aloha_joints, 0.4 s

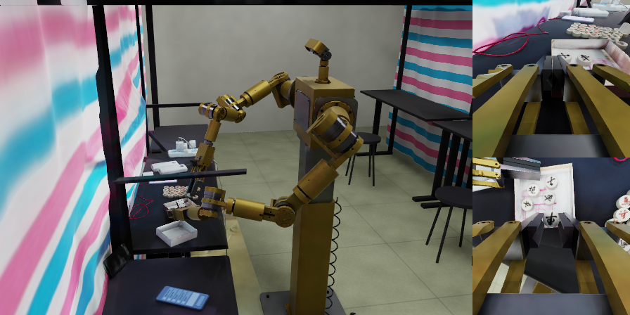R joints -25 99 50 -50 26 82 30, 538 58 72, 36 28 -89, 40 -91 -12, 21. L joints 49 81 -85 -57 -66 57 63, 628 147 25, 41 -83 -38, -89 -45 1, 1. Camera 517 1775 860, -10 -93 -34, -99 11 0
[0.847, 1.410, -1.481, -0.990, -1.146, 1.000, 1.092, 0.01, -0.438, 1.727, 0.865, -0.865, 0.456, 1.424, 0.526, 0.23]

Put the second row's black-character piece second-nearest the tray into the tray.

[0.847, 1.410, -1.481, -0.990, -1.146, 1.000, 1.092, 0.00, -0.448, 1.783, 0.889, -0.720, 0.440, 1.266, 0.437, 0.12]
